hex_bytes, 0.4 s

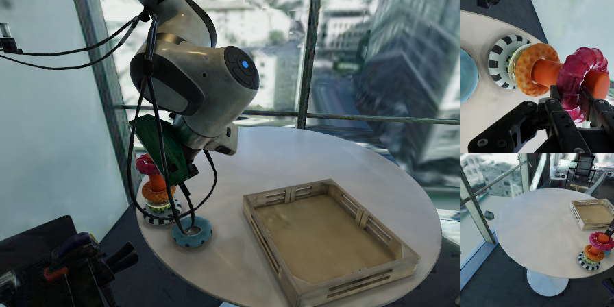R -159 317 530, -52 73 45, -54 -69 49, 26. Camera 495, -1 48 88, 100 1 0

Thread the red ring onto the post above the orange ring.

80374A8C1800800800DD4
